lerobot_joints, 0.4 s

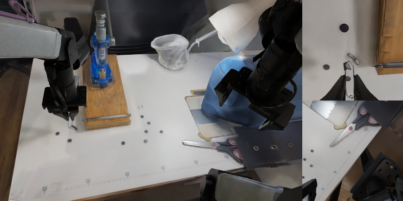R joints -25 61 69 -91 4 29, 136 -306 227, 8 -11 -99, -81 -59 1, 89. L joints -27 113 78 -56 0 -23, 315 69 57, -1 1 -100, -7 -100 -1, 8. Camera -78 7 563, 62 -27 -74, -25 -96 14
{"right_j1.pos": -24.8, "right_j2.pos": 61.1, "right_j3.pos": 68.6, "right_j4.pos": -90.9, "right_j5.pos": 4.1, "right_j6.pos": 29.3, "right_grip.pos": 99, "left_j1.pos": -27.3, "left_j2.pos": 112.5, "left_j3.pos": 78.0, "left_j4.pos": -56.1, "left_j5.pos": 0.0, "left_j6.pos": -23.4, "left_grip.pos": 9}

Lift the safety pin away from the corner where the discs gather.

{"right_j1.pos": -24.8, "right_j2.pos": 61.1, "right_j3.pos": 68.6, "right_j4.pos": -90.9, "right_j5.pos": 4.1, "right_j6.pos": 29.3, "right_grip.pos": 100, "left_j1.pos": -18.7, "left_j2.pos": 120.3, "left_j3.pos": 87.0, "left_j4.pos": -57.5, "left_j5.pos": -0.2, "left_j6.pos": -7.8, "left_grip.pos": 6}
